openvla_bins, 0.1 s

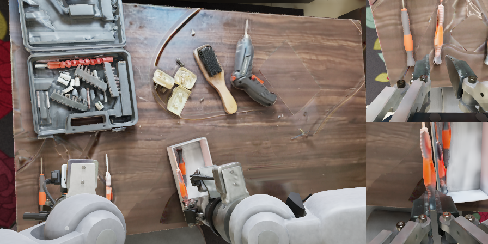R 9 168 832, -35 6 93, 91 -23 36, 10. L -223 156 761, -36 6 93, 93 5 36, 22. Camera 867, 35 -6 -93

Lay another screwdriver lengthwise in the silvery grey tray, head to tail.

136 128 138 128 128 128 12 128 132 135 128 128 128 67
